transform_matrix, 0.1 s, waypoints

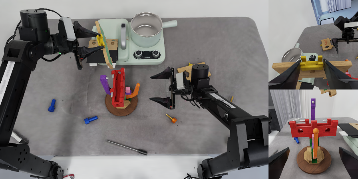R 319 -93 165, 6 99 -16, 100 -6 -2, 90. L 395 101 364, 35 -87 -35, -93 -27 -27, 38. Camera -12 -12 873, 42 -1 -91, -1 -100 0
right matrix: 0.027 0.998 0.056 0.319 0.154 -0.059 0.986 -0.093 0.988 -0.018 -0.156 0.165; gripper: 0.090
left matrix: -0.139 -0.927 0.349 0.395 -0.416 -0.266 -0.870 0.101 0.899 -0.267 -0.348 0.364; gripper: 0.038

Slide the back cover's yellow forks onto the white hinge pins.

right matrix: 0.027 0.998 0.055 0.319 0.155 -0.058 0.986 -0.093 0.988 -0.018 -0.156 0.165; gripper: 0.091
left matrix: -0.042 -0.997 0.064 0.317 -0.482 -0.036 -0.875 0.078 0.875 -0.068 -0.479 0.309; gripper: 0.001
